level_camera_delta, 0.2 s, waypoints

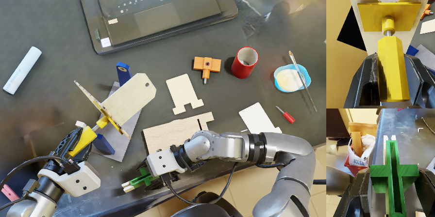R -44 880 106, -78 51 -36, -41 1 91, 44. L -151 685 158, 40 29 87, 48 74 -47, 26. Camera 979, 0 95 30, 100 0 0

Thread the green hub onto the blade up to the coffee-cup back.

R521469536480509518456 L505512495500499499474
